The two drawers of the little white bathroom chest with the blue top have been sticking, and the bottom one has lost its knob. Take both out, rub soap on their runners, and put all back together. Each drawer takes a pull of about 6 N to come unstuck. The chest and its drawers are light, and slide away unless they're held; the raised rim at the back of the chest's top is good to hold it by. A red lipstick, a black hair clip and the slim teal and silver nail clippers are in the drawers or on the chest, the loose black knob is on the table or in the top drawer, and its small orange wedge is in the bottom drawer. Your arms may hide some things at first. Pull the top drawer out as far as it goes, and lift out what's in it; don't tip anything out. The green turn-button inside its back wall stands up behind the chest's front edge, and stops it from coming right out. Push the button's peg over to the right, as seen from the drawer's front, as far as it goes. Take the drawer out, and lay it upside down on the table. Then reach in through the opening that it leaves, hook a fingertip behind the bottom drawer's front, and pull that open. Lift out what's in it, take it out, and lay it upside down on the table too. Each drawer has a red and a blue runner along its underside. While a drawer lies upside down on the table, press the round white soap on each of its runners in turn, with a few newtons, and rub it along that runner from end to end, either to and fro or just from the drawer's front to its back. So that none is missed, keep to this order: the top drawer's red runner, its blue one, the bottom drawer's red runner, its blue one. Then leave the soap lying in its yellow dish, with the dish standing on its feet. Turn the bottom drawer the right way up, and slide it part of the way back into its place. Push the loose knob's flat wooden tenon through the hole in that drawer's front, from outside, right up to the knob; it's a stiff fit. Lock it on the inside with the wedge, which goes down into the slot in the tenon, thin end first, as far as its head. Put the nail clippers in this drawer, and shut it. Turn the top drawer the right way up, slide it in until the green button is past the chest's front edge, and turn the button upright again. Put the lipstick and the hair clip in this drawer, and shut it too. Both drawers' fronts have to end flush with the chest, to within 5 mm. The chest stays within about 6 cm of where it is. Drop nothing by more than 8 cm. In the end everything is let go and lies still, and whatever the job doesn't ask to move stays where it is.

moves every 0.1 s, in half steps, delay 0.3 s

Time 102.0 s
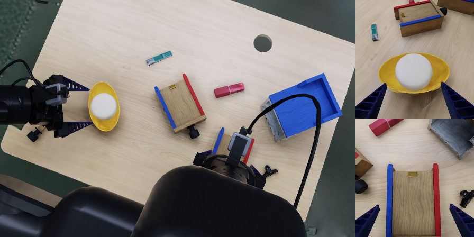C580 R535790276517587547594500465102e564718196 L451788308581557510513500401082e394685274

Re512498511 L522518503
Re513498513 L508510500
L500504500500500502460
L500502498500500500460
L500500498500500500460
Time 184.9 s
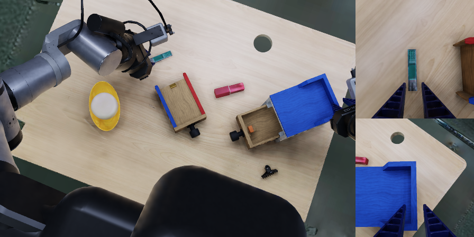C580 R594766307480581555594500535027e614674213 L486799341543588518540499408025e422699288

hold
hold
hold
hold
hold
L506512502
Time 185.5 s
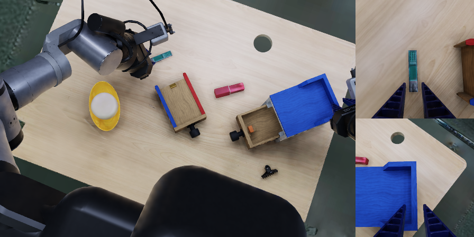C580 R594766307480581555594500535027e614674213 L486799342543588519540500408025e424699288

L510522504500498502500
L512528507
L510528508
L504516504500498500493
L498504502500498500493
L498500502500498500487
L498500502500500500488
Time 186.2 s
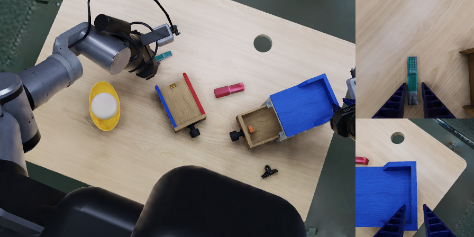C580 R594766307480581555594500535027e614674213 L489805343543588519541500409022e429701288

L496500502500500500490
L496500502500498500494
L498500500500500500494
L498484500500500502494
L498468500
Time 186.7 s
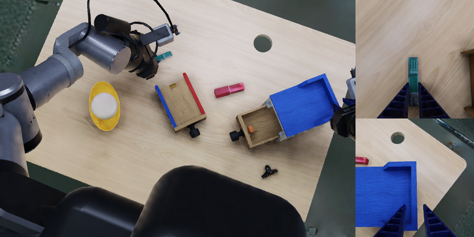C580 R594766307480581555594500535027e614674213 L489805343543588519541500409015e429701288

L500462500
L498464498
L515464479502508500490
L532464459504514498490
L543464446502518498490
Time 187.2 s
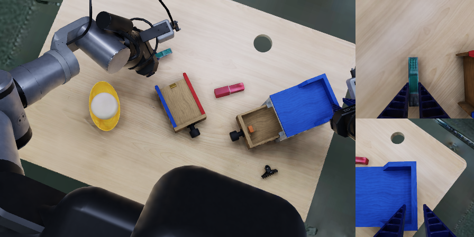C580 R594766307480581555594500535027e614674213 L490797343542589519541500409015e424699289

L522478465502512500490
L526478467504512500490
L530476457504514500490
L545468448502518498490
L524482467502510500490
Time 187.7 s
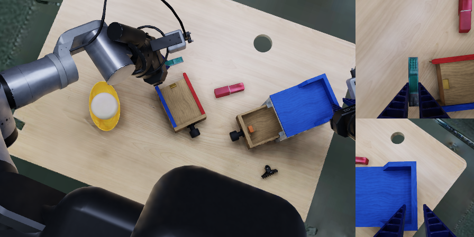C580 R594766307480581555594500535027e614674213 L497790334544588517531503405015e421697289

L529490471504510500490
L544492462504514500490
L560488451502518500490
L535490472502512500490
L537496476504510498490
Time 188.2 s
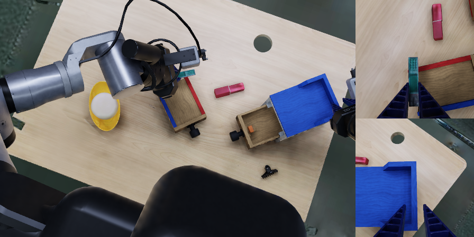C580 R594766307479581555594500535027e614674213 L507786324547587514519505402015e421698288

L550502468504514500490
L564502455502518500490
L535502480504510500490
L533502478504510500490
L548504468504514500490
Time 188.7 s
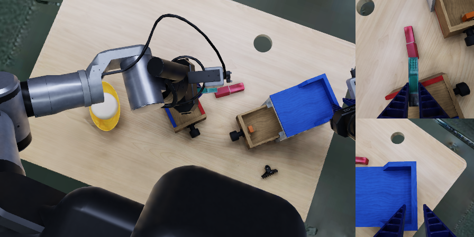C580 R594766307479581555594500535027e614674213 L520784315549587510506508401015e429701288

L562502459504516500490
L535502480502510500490
L535502478502510500490
L547504472504512500490
L558502461504516500490
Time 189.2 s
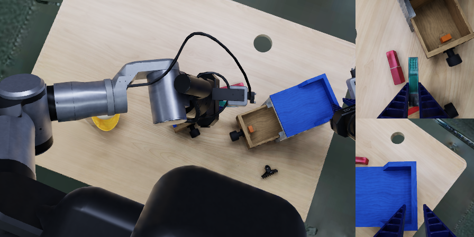C580 R594766307479581555594500535027e614674213 L532785307550586507495511401015e438704288

L535502480504510500490
L527502483504508500490
L527504485504508500490
L529502481502508500490
L521502489502506502490
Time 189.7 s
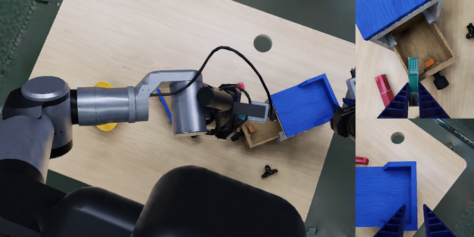C580 R594766307479581555594500535027e614674213 L542786301551586505485514402015e447705287

L516500491
L512500493502504500490
L510502492
L512502495502504500490
L512500493
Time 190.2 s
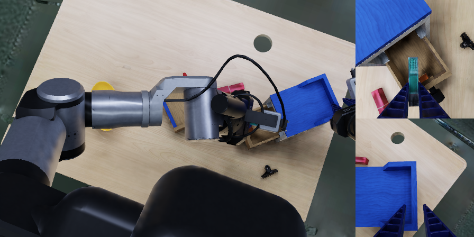C580 R594766307479581555594500535027e614674213 L548786297551586503480515403015e452705287

L510500494500502500490
L506502496
hold
hold
hold
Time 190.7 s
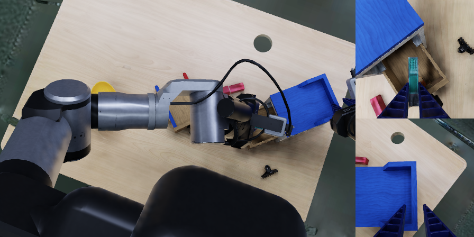C580 R594766307479581555594500535027e614674213 L551786295551586502478516404015e455705286

hold
L518502507
L535504514
L539506516
L535510518500500500490
L519520511
L506528504
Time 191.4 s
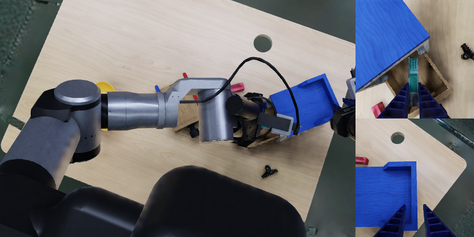C580 R594766307479581555594500535027e614674213 L557787297551586502477516404015e460705285

L498534500e518494499
L498536496e518494499
L500534502
L500532498
L498520498500500502514
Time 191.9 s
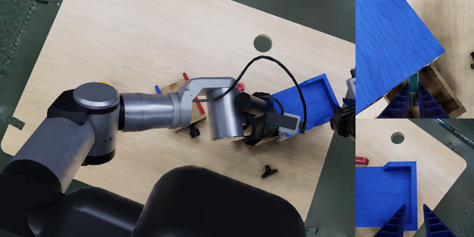C580 R594766307479581555594500535027e614674213 L560794298551586502477516404015e467704284

L496508500500500502507
hold
hold
hold
hold
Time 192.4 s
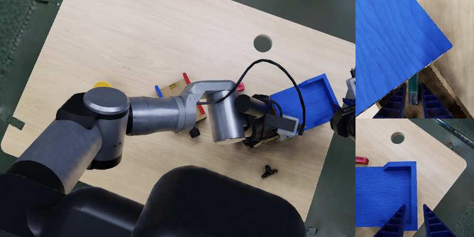C580 R594766307479581555594500535027e614674213 L560798297551586502477516404022e469704283

hold
L486478499
L474458499
L472448499
L474446495
L472452493496486494493
L472458491493474488493e434508503
